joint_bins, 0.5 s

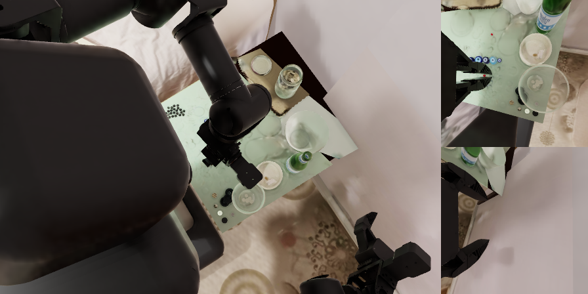R joints 9 -9 -17 -115 10 45 40, 469 -337 159, 78 22 -59, 27 -96 0, 94. L joints -62 19 -105 -101 93 71 38, 216 34 35, -1 0 -100, -98 -19 1, 5. Camera 137 -102 986, 10 17 -98, 85 -52 0

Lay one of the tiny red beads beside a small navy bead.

128 128 128 128 128 128 128 255 118 103 128 162 108 129 91 0
